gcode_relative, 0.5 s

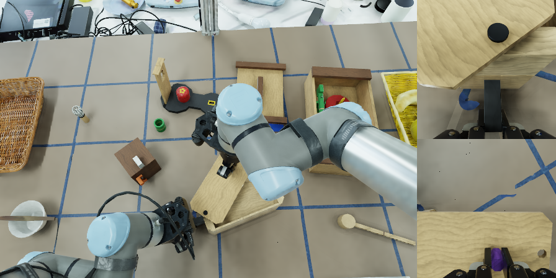R 410 -45 125, 0 0 -100, 85 -52 0, 15. L 271 79 21, 15 -43 -89, -95 -33 0, 17. Camera 174 -3 817, 41 3 -91, -3 -100 -4

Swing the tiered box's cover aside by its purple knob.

T1 G91 G1 X8.9 Y21.3 Z-0.1 A0.0 B-0.1 C9.2 S0.3
T2 G91 G1 X-0.3 Y0.2 Z-0.2 A0.0 B0.0 C0.0 S0.0
